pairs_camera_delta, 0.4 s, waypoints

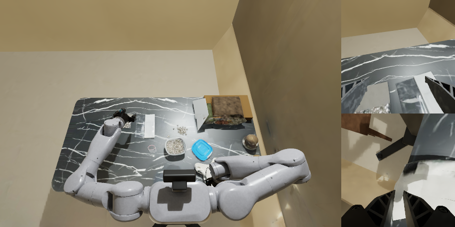R 276 456 1084, 9 70 71, -27 -66 70, 10. L -278 -2 1224, 19 -38 90, 97 20 -12, 83. Camera 1238, -1 -48 -88

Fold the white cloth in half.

R: position x=-13 y=-69 z=-26 rotation rx=-4.8 ry=+1.4 rz=-1.3 grip=-10
